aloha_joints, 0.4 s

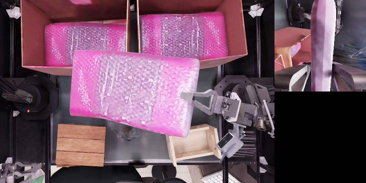R joints 18 -37 20 -43 44 -53, 6 -121 462, 19 94 -27, -4 29 96, 32. L joints -98 -24 32 59 90 -12, -232 316 310, -1 -87 -49, -1 -49 87, 53. Camera 8 -2 921, 2 0 -100, -1 -100 0
[-1.709, -0.423, 0.551, 1.026, 1.579, -0.204, 0.99, 0.318, -0.645, 0.356, -0.747, 0.761, -0.928, 0.59]

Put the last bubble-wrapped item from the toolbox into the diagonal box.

[-1.701, -0.416, 0.549, 1.033, 1.585, -0.206, 1.00, 0.043, -0.536, 0.188, -0.398, 0.668, -1.245, 0.00]
